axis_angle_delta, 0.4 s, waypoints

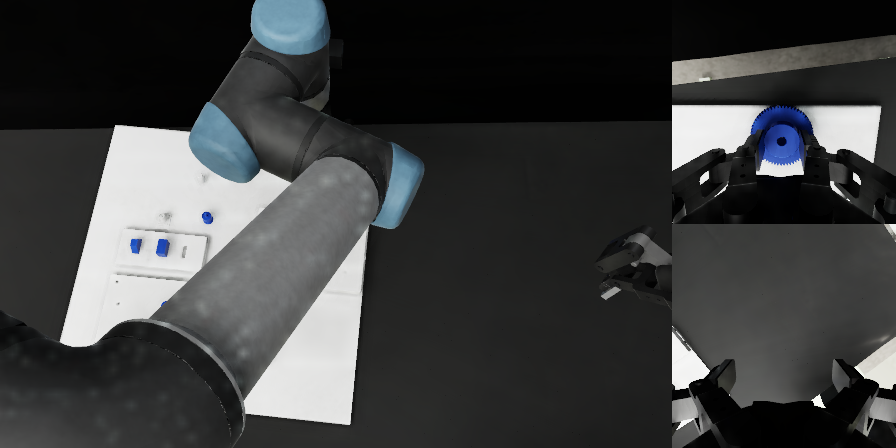R 337 -254 309, 1 -2 -100, -65 -76 1, 85. L 641 56 38, 0 0 -100, -12 -99 0, 31. Camera 224 19 848, 36 -1 -93, -2 -100 0

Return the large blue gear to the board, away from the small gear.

right position: 0.0 0.0 0.0
left position: 0.0 0.0 0.0; rotation: 0.01 0.71 0.70 0.7; gripper: 4.4
